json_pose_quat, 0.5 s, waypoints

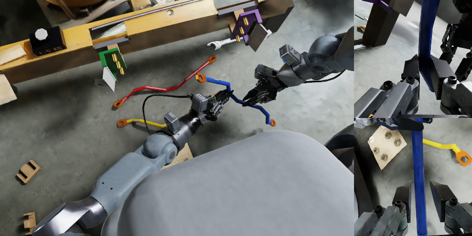R 243 -273 178, -5 66 -75, 77 -45 -46, 25. L 288 -229 210, 34 -93 -12, -79 -35 50, 13. Camera 101 23 1206, 16 -6 -98, -35 -94 0
{"right": {"position": [0.243, -0.273, 0.178], "rotation": [0.332, -0.842, -0.405, -0.128], "gripper": 0.025}, "left": {"position": [0.288, -0.229, 0.210], "rotation": [0.510, 0.703, -0.255, 0.425], "gripper": 0.013}}

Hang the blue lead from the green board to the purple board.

{"right": {"position": [0.251, -0.315, 0.259], "rotation": [0.339, -0.837, -0.366, -0.225], "gripper": 0.026}, "left": {"position": [0.315, -0.188, 0.184], "rotation": [0.510, 0.754, -0.071, 0.409], "gripper": 0.000}}
